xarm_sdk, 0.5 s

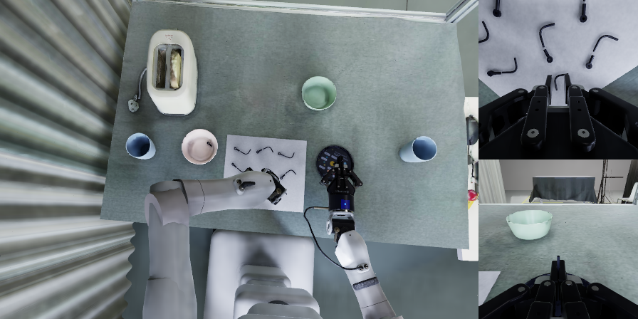R 466 -178 60, 99 -2 -17, -2 -100 0, 4. L 368 72 53, 3 5 -100, -66 -75 -6, 19. Camera 298 130 1049, 15 1 -99, 6 -100 0
right.set_servo_cartesian([466.4, -178.3, 59.7, 179.2, -80.2, -0.1])
right.set_gripper_position(35)
left.set_servo_cartesian([368.2, 71.6, 53.0, -176.7, 0.3, -41.4])
left.set_gripper_position(179)

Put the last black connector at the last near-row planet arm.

right.set_servo_cartesian([466.5, -178.3, 60.0, 178.8, -80.3, 0.2])
right.set_gripper_position(0)
left.set_servo_cartesian([407.4, 127.1, 69.2, -175.9, -0.2, -47.3])
left.set_gripper_position(185)
